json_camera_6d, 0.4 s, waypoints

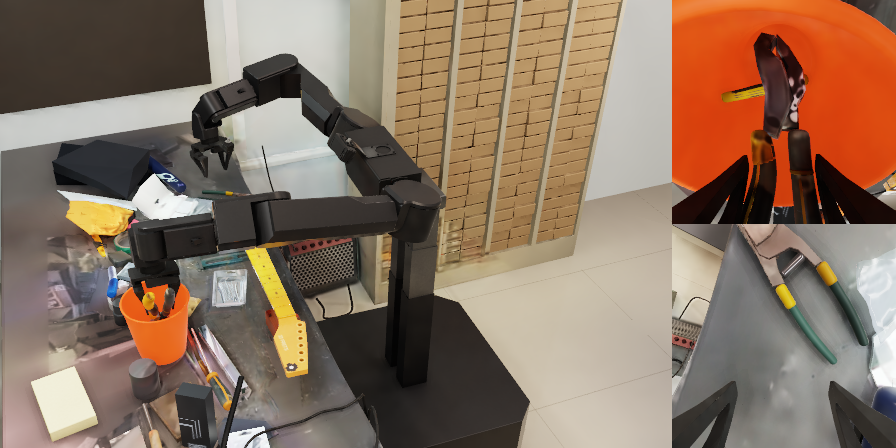R -366 -164 2379, 11 91 40, -72 35 -60, 70. L -386 180 1715, 7 93 35, 93 -19 32, 51. Base. Camera 1267, 0 -83 -56
{"right": {"position": [-0.366, -0.164, 2.379], "rotation": [0.689, 0.220, -0.690, -0.717, 0.348, -0.604], "gripper": 0.070}, "left": {"position": [-0.386, 0.180, 1.715], "rotation": [-0.367, -0.305, 0.879, 0.927, -0.195, 0.319], "gripper": 0.051}, "base": [0.000, 0.000, 0.000]}

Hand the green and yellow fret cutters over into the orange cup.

{"right": {"position": [-0.366, -0.164, 2.379], "rotation": [0.690, 0.220, -0.689, -0.716, 0.349, -0.605], "gripper": 0.071}, "left": {"position": [-0.386, 0.183, 1.717], "rotation": [-0.367, -0.297, 0.882, 0.927, -0.199, 0.319], "gripper": 0.011}, "base": [0.000, 0.000, 0.000]}
